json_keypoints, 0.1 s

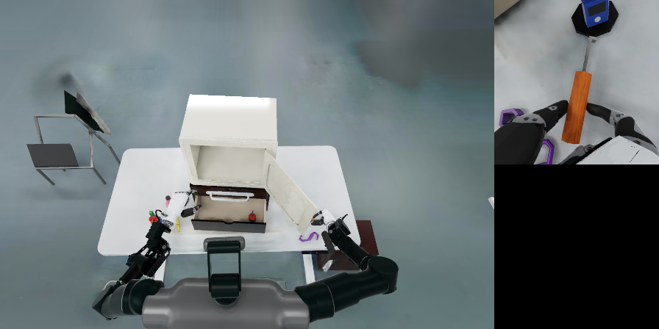R 420 -354 33, 20 55 -81, 79 -58 -20, 18, tips 10 117 202, 7 163 210, -5 121 139, -23 127 137, -41 133 146. L 432 159 176, 47 -72 -50, 82 15 55, 46, tips 4 101 200, 5 174 205, 14 120 137, 31 123 129, 49 129 136. Camera -140 -47 1267, 57 0 -82, 2 -100 1
{"right": {"points": [396.3, -420.3, 130.2, 404.6, -342.7, 37.0, 435.0, -364.9, 29.1], "thumb": [9.5, 117.1, 202.2], "index": [7.2, 163.5, 209.6], "middle": [-5.0, 120.9, 138.8], "ring": [-22.8, 127.0, 136.7], "little": [-41.0, 133.0, 145.7]}, "left": {"points": [375.6, 246.2, 236.3, 459.2, 164.4, 193.9, 405.4, 154.6, 157.5], "thumb": [4.4, 101.2, 200.2], "index": [5.3, 173.8, 204.9], "middle": [14.4, 119.6, 136.7], "ring": [30.7, 123.1, 129.3], "little": [49.3, 128.9, 136.0]}}

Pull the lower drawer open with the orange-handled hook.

{"right": {"points": [428.8, -451.7, 142.6, 463.5, -399.3, 39.9, 477.8, -413.2, 39.6], "thumb": [9.6, 116.4, 202.4], "index": [7.2, 163.4, 209.6]}, "left": {"points": [375.5, 246.0, 236.4, 458.8, 164.2, 193.7, 405.8, 154.5, 157.9], "thumb": [4.4, 100.7, 200.2], "index": [5.3, 173.9, 204.9]}}
